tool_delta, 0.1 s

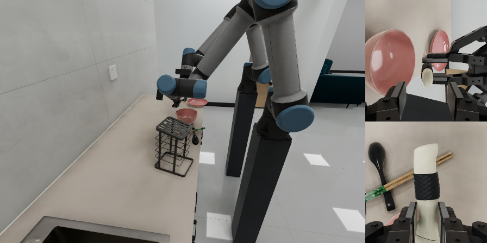R 1 382 1002, -13 87 -48, -96 1 28, 19. L -20 340 907, 16 50 85, 14 -86 49, 40. Camera 952, 0 48 88, 100 0 0

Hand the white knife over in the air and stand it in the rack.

R500500500500500500487 L500500513500500500499
